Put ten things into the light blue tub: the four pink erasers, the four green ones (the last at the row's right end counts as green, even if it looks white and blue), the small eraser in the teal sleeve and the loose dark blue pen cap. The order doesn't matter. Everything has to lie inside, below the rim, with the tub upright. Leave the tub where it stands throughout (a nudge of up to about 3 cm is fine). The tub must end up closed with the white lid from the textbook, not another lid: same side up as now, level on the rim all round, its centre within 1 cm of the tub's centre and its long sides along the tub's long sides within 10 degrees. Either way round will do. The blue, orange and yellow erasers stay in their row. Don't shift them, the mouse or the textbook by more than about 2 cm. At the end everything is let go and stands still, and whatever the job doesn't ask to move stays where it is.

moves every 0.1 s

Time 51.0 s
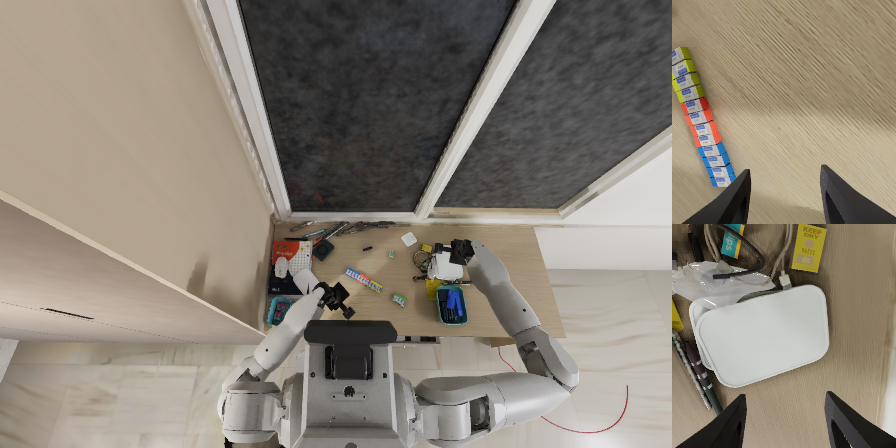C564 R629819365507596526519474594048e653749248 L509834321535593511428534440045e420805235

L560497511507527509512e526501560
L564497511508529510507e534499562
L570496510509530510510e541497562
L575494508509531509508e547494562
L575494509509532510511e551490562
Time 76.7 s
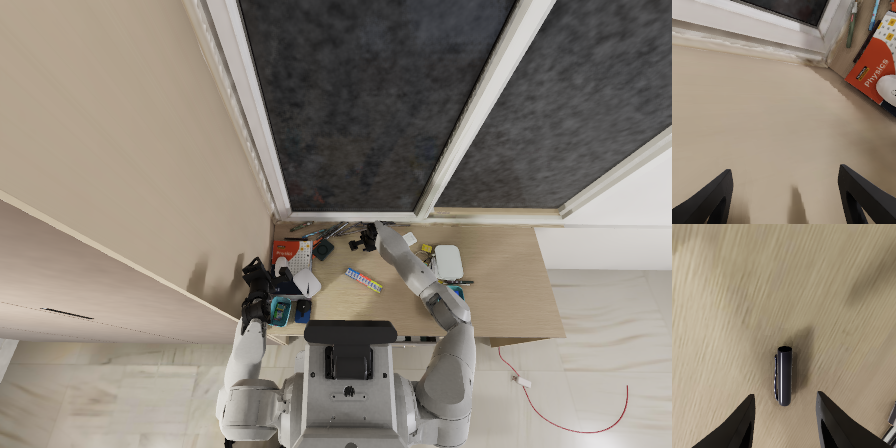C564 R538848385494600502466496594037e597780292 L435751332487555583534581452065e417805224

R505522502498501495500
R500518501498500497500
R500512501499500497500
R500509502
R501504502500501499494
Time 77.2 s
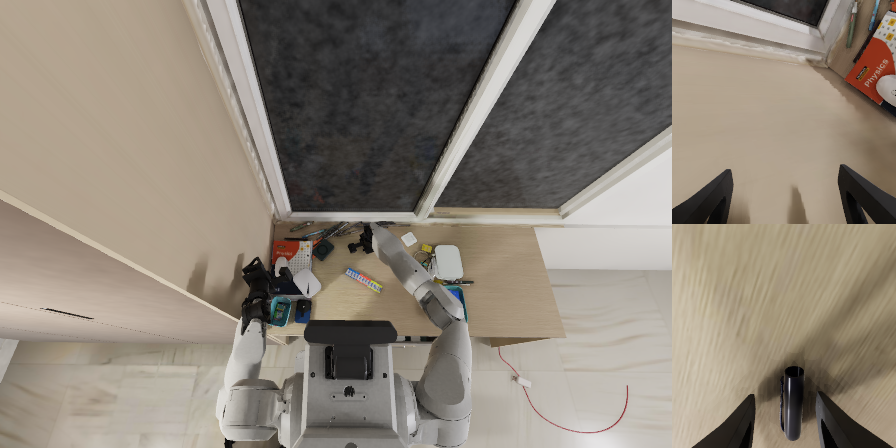C564 R539855385500600499466501594035e593781293 L435751332487555583534581452065e417805224

R501502501500501500494
R501500501500500500488
R501499501500500500488
R501499501500500500488
R501500501500500500489
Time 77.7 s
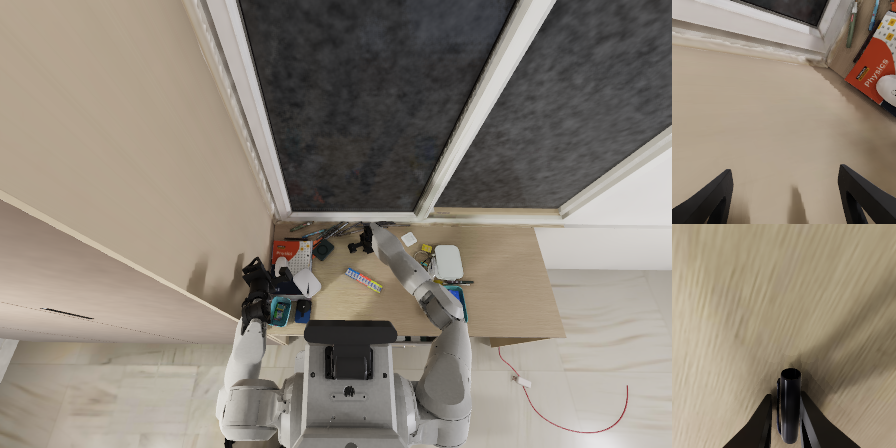C564 R539856385500600498466501594014e592781293 L435751332487555583534581452065e417805224

R501500501500500500490
R501499501500500500492
R501500501500500500495
R501500501500500500495
R501499501501500500504
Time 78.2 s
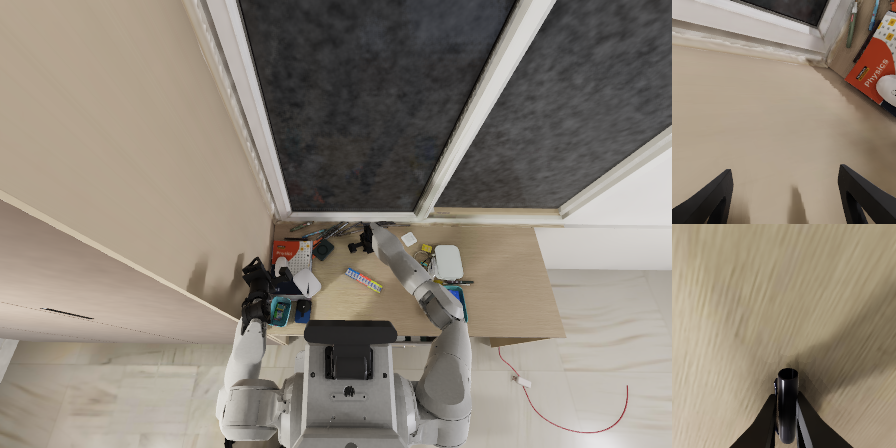C564 R539856385500600498466502594012e592781293 L435751332487555583534581452065e417805224

hold
hold
hold
hold
R499486500
R499472499
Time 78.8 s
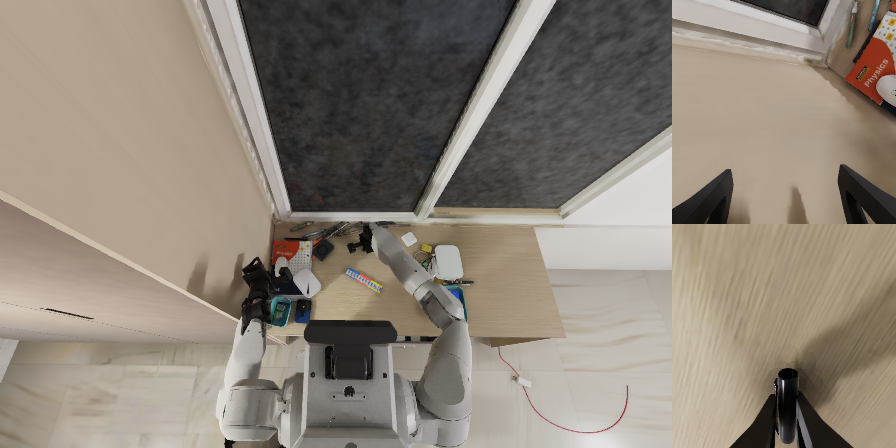C564 R538853384500600499465500594012e593781293 L435751332487555583534581452065e417805224

R486470487501498502500
R476474477503496505500
R463482462504494507500
R457489451503493507500
R454495445502493507500
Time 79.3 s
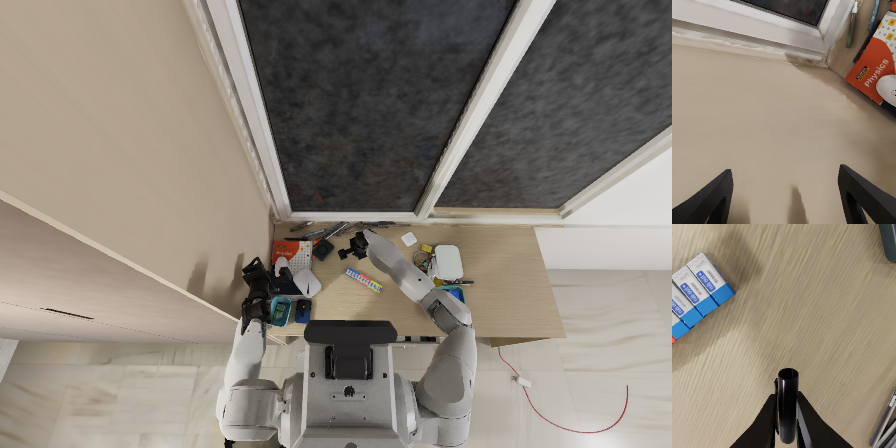C564 R525840375492599506460491591012e599782288 L435751332487555583534581452065e417805224

R453492447503493508500
R452488450504493509500e504510482
R453488451505492509500e501510483
R454490454504493508500
R451492452504493508500
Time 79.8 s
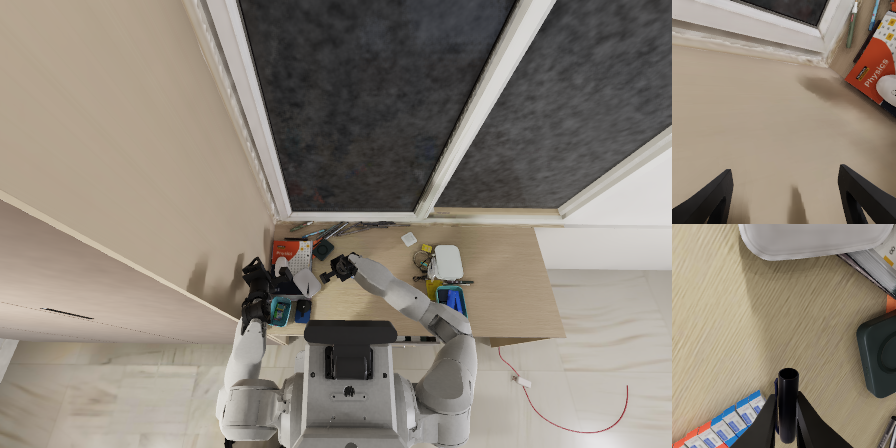C564 R498834349475596512450476583012e598789279 L435751332487555583534581452065e417805224

R447493454503489505500
R443493452502484501500
R441493456502483499500
R441492460503483499500
R441492463503482499500
